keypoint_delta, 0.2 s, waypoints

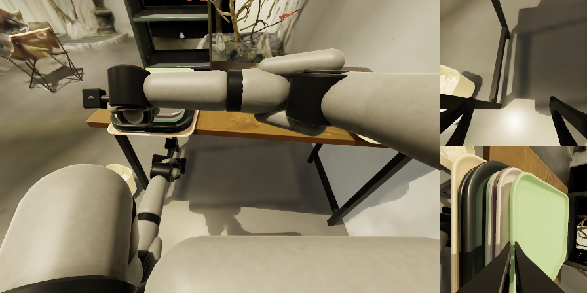R -225 282 439, -36 61 71, -1 -76 65, 4. L -220 629 521, -14 67 73, 98 19 1, 89. Base. Camera 375, 0 71 70, 100 -1 0

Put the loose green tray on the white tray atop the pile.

R499499500500511490500492507 B500500500
